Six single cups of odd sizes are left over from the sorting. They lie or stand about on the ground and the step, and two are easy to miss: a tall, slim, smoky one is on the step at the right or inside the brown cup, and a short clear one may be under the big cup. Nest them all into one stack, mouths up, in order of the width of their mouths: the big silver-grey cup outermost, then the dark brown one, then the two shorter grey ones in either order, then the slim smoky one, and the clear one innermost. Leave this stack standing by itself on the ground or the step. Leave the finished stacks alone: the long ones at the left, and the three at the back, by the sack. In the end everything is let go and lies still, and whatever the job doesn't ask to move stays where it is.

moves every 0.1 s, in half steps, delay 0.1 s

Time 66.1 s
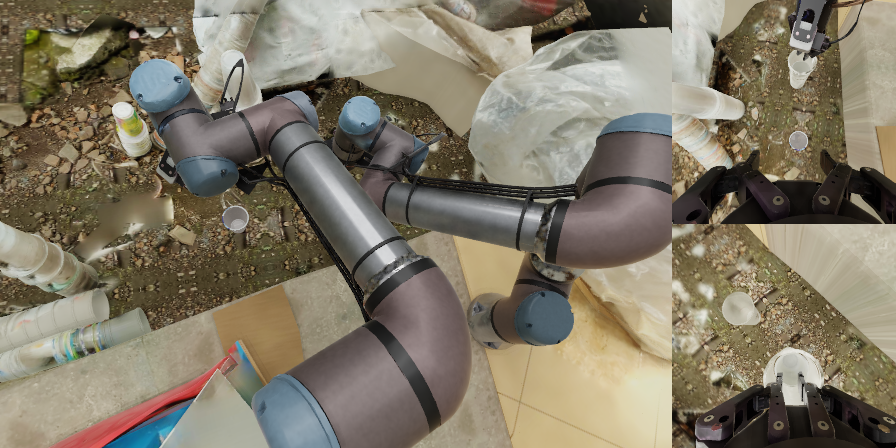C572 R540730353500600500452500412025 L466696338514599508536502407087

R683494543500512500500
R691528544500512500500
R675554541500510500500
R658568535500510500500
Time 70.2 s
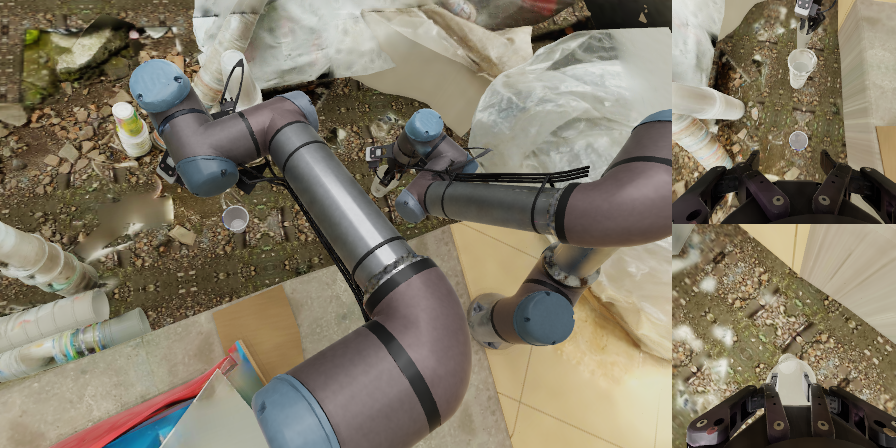C572 R579748361500600500444500417039 L466696338514599508536502407087

R447288488500500502540
R427284482500500500540
R396298473500500500540
R368314465500500500540
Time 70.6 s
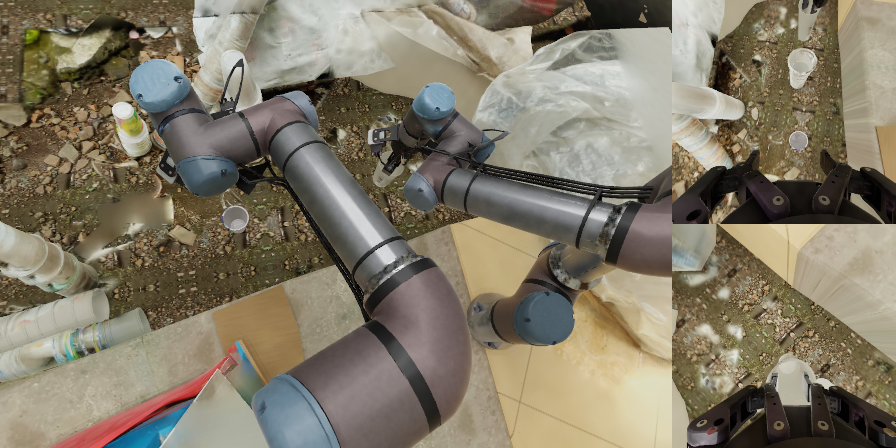C572 R572723360500600500445500417039 L466696338514599508536502407087

R339352459500500500540
R319386453500500500540
R321428453500500500540
R329460456500500500540
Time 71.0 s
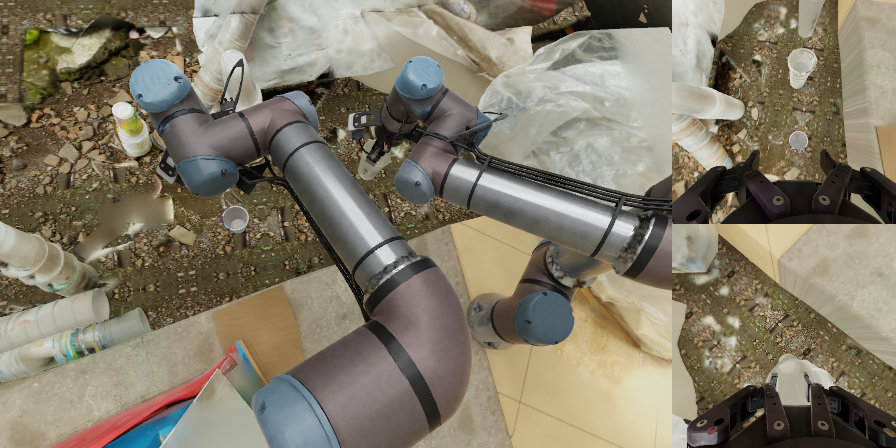C572 R553707356500600500445500417039 L466696338514599508536502407087

R363482463500500500540
R394494471500500500540
R431498480500502502540
R459498487500502502540
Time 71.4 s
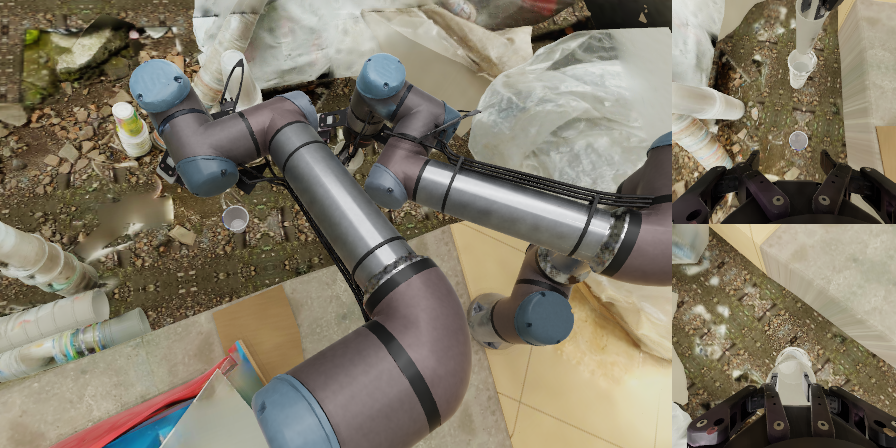C572 R537705352500600500445500417039 L466696338514599508536502407087

R477498492500502502540
R486496495500500500540
R492496497500500500540
R496494498500500500540
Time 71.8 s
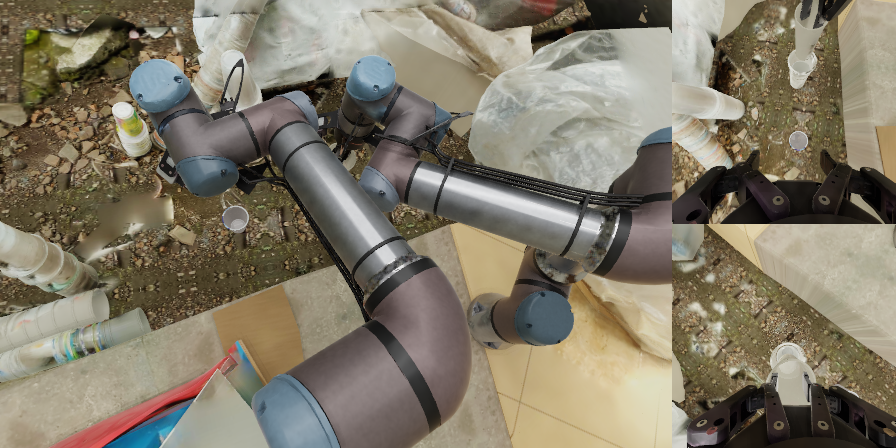C572 R535705351500600500444500417039 L466696338514599508536502407087

R498496498500500500540
R498496498500500500540
R498496498500500500540
R498496498500500500540
R498494498500500500540
R498494498500500500540
R500494498500500500540
R500496498500500500540
R500496500500500500540
R500496500500500500540
R500496500500500500540
R500496500500500500540
R500496500500500500540
R500496500500500500540
R500498500500500500540
R500498500500500502540
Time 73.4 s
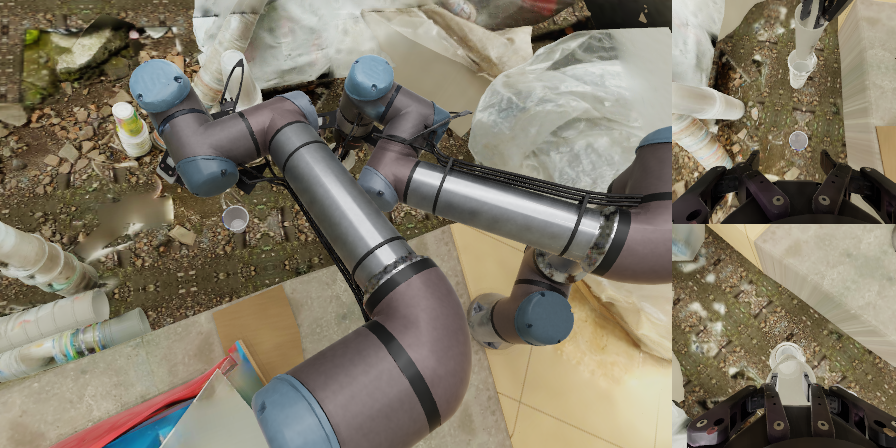C572 R534705351501600500445500417039 L466696338514599508536502407087

R500498500500500502540
R500498500500500502540
R502520500500500502540
R504544500500500502540
R504578500500500500540
R504610500500500500540
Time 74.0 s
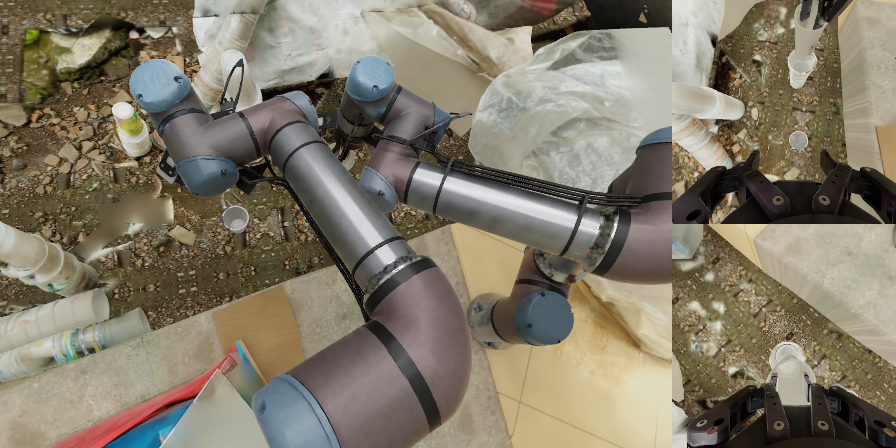C572 R534707351499600500444500417039 L466696338514599508536502407087

R504630500500500500540
R504644498500500500540
R504642498500500500540
R504638498500500500540
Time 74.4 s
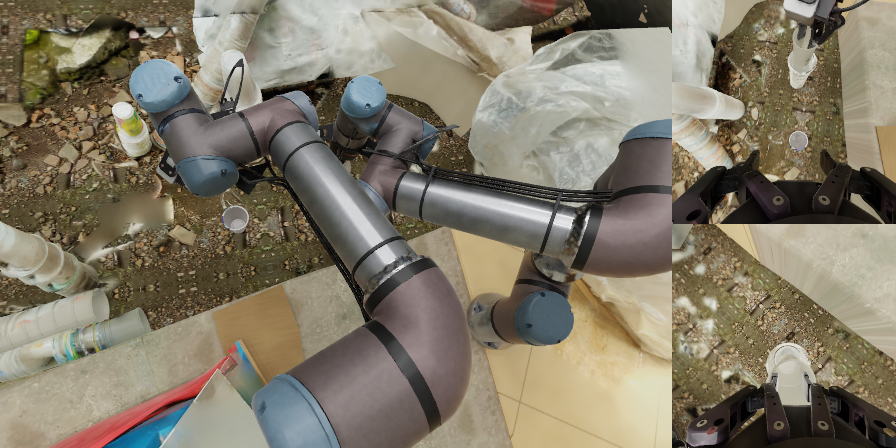C572 R534723351499600500444500417039 L466696338514599508536502407087

R502626498500500500540
R502614498500500500540
R502596498500500500540
R502582498500500500540
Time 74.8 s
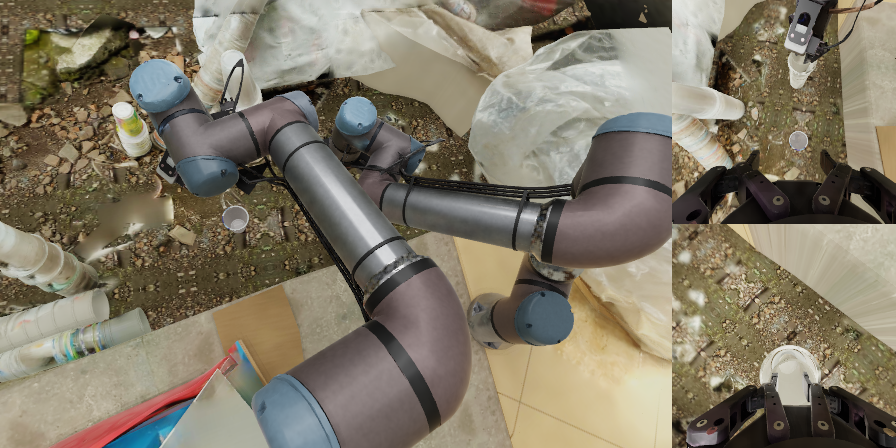C572 R534737351499600500444500417039 L466696338514599508536502407087

R502562498500500500540
R502546498500500500540
R502530500500500500482
R502518500500500500482
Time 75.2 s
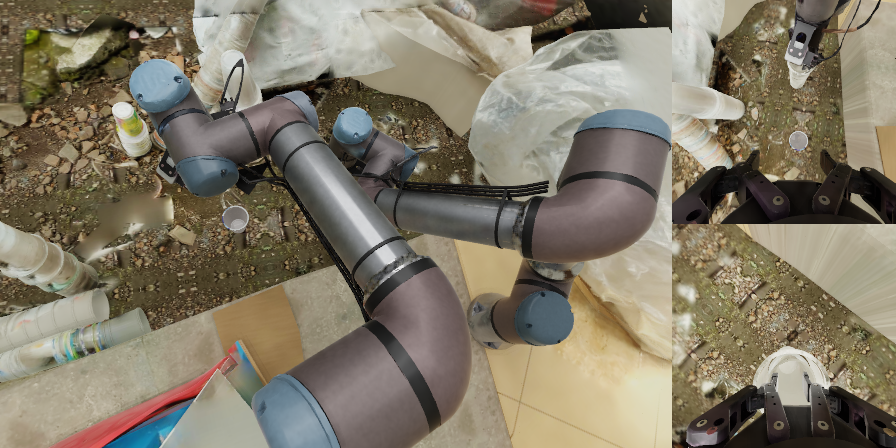C572 R535744351499600500444500417039 L466696338514599508536502407087

R502510500500500500482
R504506498
R504504498
R504504498
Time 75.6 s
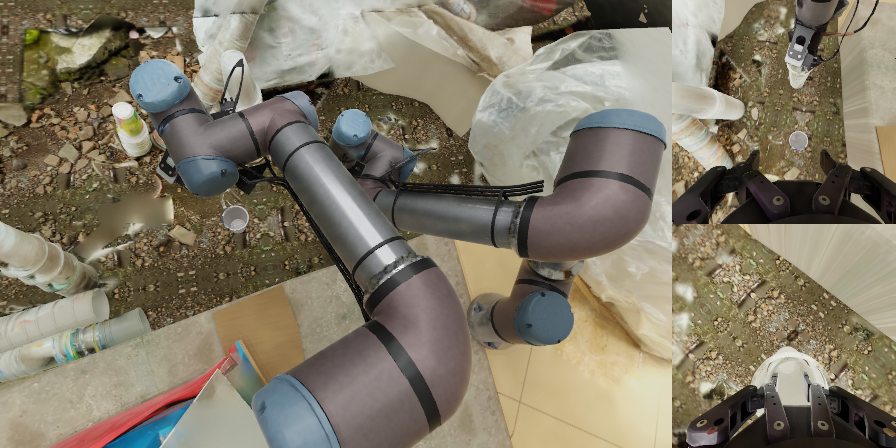C572 R535745351499600500444500417034 L466696338514599508536502407087

R502504500500500498487
hold
hold
hold
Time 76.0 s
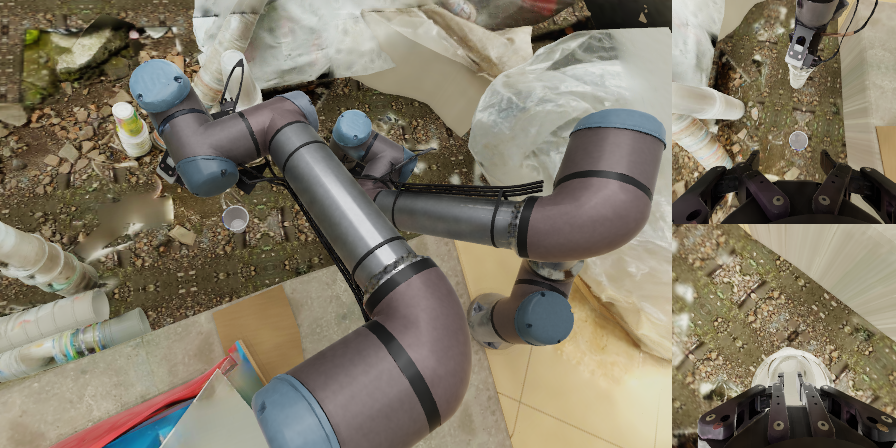C572 R535745351500600500444500417021 L466696338514599508536502407087

hold
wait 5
R500478498
R500456498
R500406500
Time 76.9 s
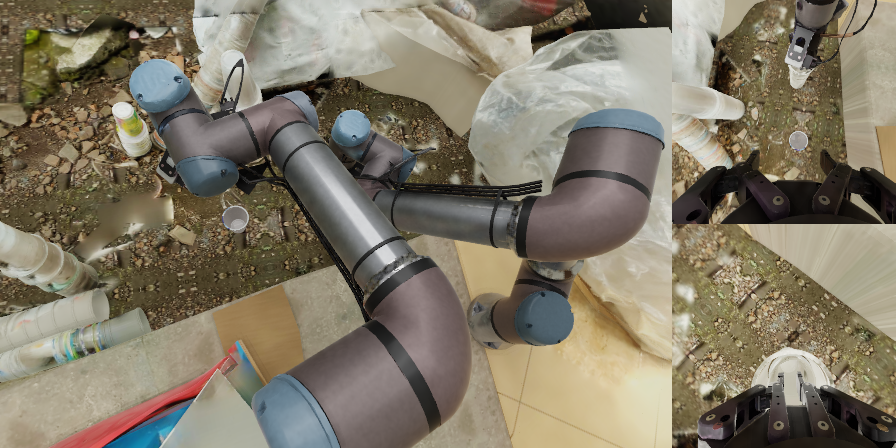C572 R535745351500600500444500417021 L466696338514599508536502407087

R500360500
R525330516
R550314532
R580312551500500502513 L500518496500506502485
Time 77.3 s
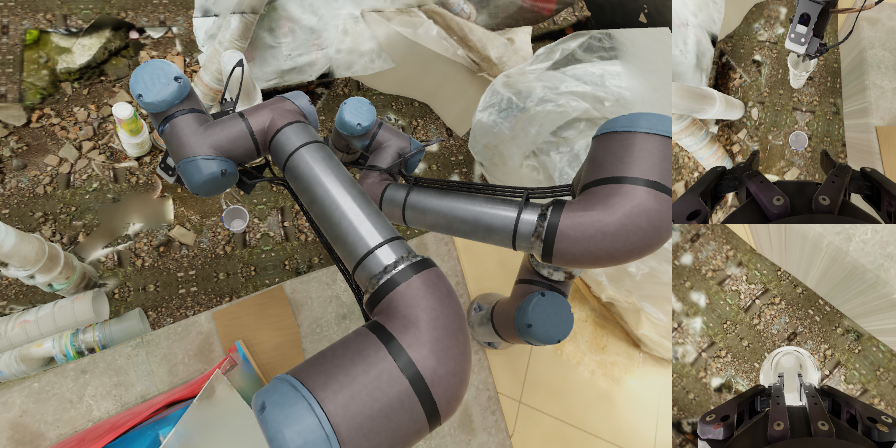C572 R536728352500600500444500417021 L466696338514599508536502407087

R601314565500500502513 L501538492500514504485
R614318574500500502528 L503582482498530506471
R622320578500500502527 L506620474497546510471
R626324581500500500530 L507652468497558512469
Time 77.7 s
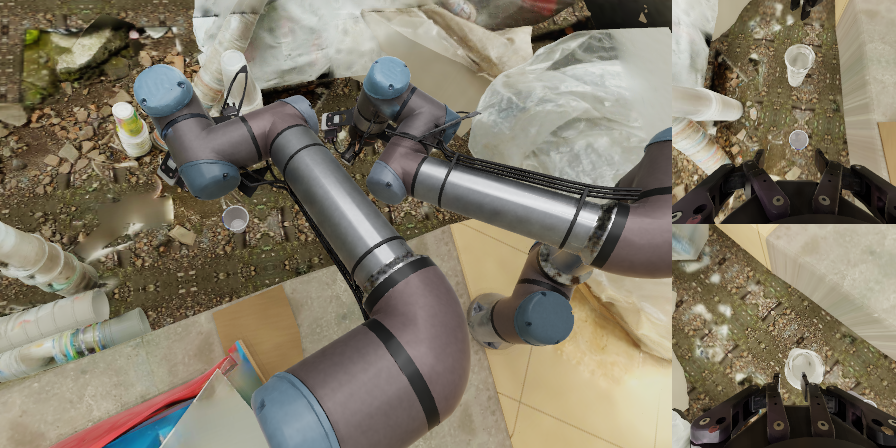C572 R548707360500600500444500417034 L466702337512599506529503404072

R628324583500500500529 L509674463497566514472
R630326583500500500530 L509686459497572516469
R630324583500500500529 L510692457497574516471
R622334578500498500525 L509684459497572516472
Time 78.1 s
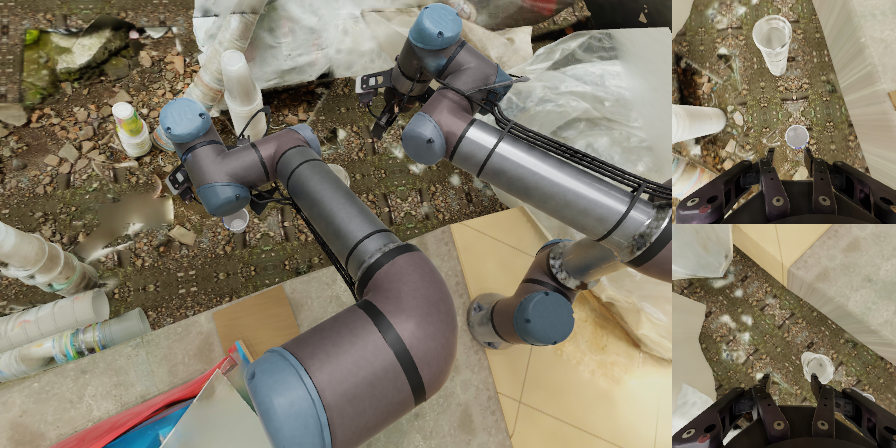C572 R563686370500600500444500417064 L467723332508600503501502400044

R614342572500498500524 L509674461497568516474
R594372558500498500511 L509640467497554512486
R573398544500500500510 L508610475497542510489
R550432528 L505572482498528506500
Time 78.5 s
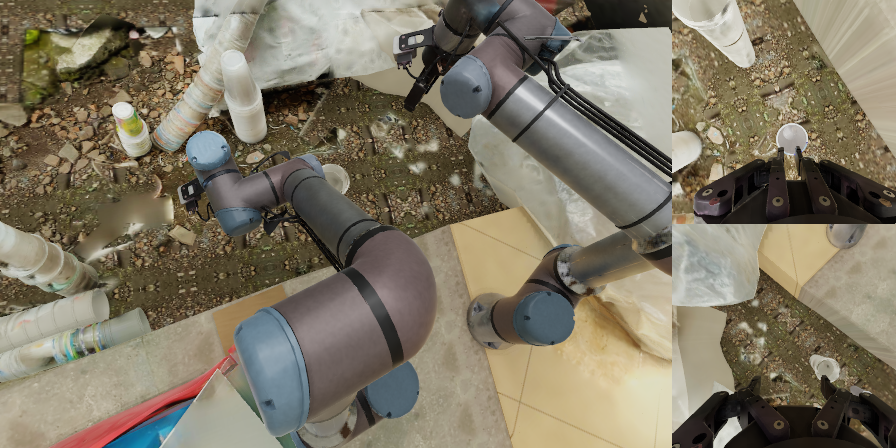C572 R575669378500600500444500417088 L468742328502600500475501403017

R531458517 L503544488500518504500
R517476509 L503524492500510502500
R510486505 L502512496
R506492502 L502506498
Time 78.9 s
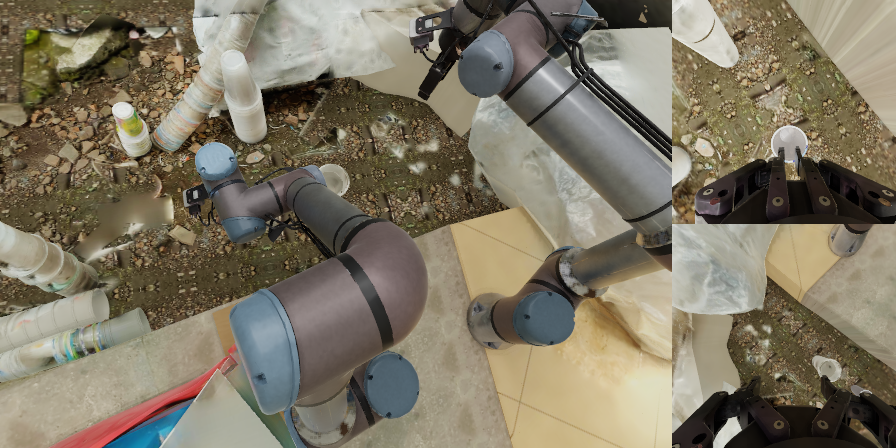C572 R578664380500600500444500417088 L468747327500600500468500405017

R504496502
R502496502
hold
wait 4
L500518498
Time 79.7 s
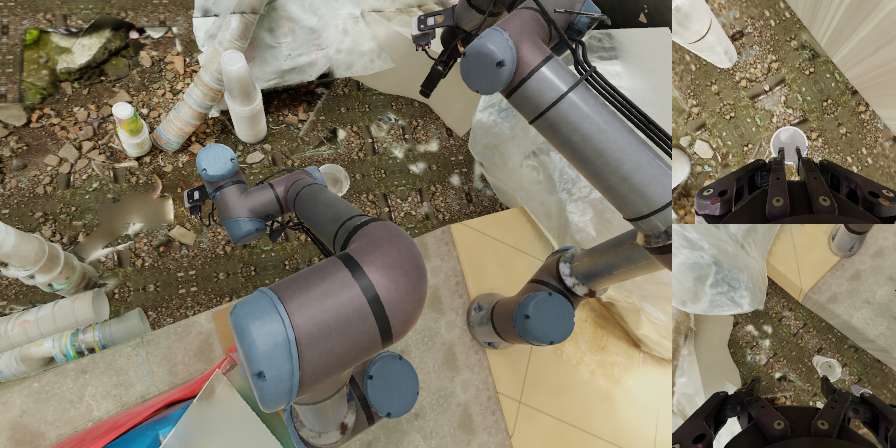C572 R579663380500600500444500417088 L468748327500600500468500405017

L502538496
L502566496
L502588496
L502594498
L500590498
